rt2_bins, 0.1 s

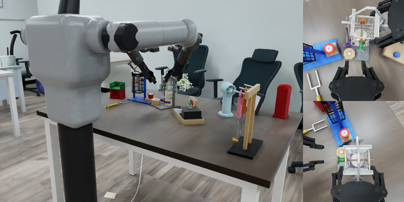R 633 -43 159, 23 53 -82, 91 -41 -1, 72. L 557 39 154, 56 -22 -80, -36 -93 0, 34. Camera -606 -781 417, 79 56 -26, 58 -81 0

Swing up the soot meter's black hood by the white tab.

0 127 127 128 128 128 128 0 122 137 123 128 128 132 141
